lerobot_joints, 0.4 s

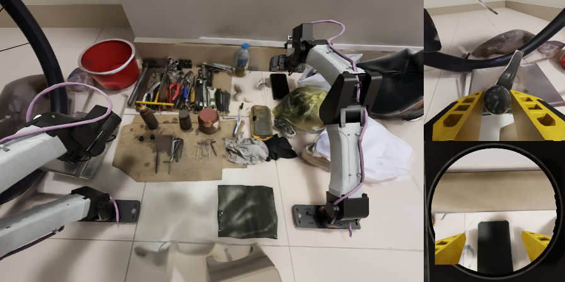R joints 5 151 138 -40 5 6, 647 -316 69, 61 -3 -79, -4 -100 0, 93. L joints -16 62 40 -70 -63 -92, 173 463 172, 23 86 -46, 97 -26 -1, 38. Camera -33 3 613, 46 2 -89, 3 -100 -1
{"right_j1.pos": 5.3, "right_j2.pos": 150.8, "right_j3.pos": 138.2, "right_j4.pos": -39.7, "right_j5.pos": 4.7, "right_j6.pos": 5.6, "right_grip.pos": 99, "left_j1.pos": -16.1, "left_j2.pos": 61.7, "left_j3.pos": 39.6, "left_j4.pos": -70.3, "left_j5.pos": -62.7, "left_j6.pos": -92.0, "left_grip.pos": 41}

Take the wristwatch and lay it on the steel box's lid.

{"right_j1.pos": 5.4, "right_j2.pos": 151.9, "right_j3.pos": 136.7, "right_j4.pos": -36.4, "right_j5.pos": 5.0, "right_j6.pos": 5.7, "right_grip.pos": 100, "left_j1.pos": -14.2, "left_j2.pos": 58.0, "left_j3.pos": 34.5, "left_j4.pos": -64.7, "left_j5.pos": -62.4, "left_j6.pos": -87.4, "left_grip.pos": 0}
